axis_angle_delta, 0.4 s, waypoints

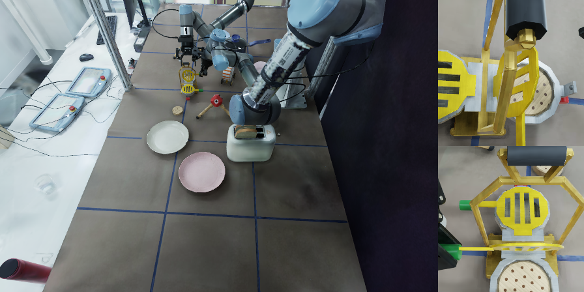R 597 -102 118, -2 50 -86, 100 5 0, 81. L 514 -44 106, 35 -21 -91, 4 -97 24, 16. Camera 371 1121 1008, 1 -57 -82, -100 -4 1

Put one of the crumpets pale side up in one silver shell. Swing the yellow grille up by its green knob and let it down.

right position: 0.2 -0.3 0.0; rotation: -0.26 -0.74 -0.62 0.1; gripper: 8.2
left position: 0.0 0.0 0.0; gripper: 0.0
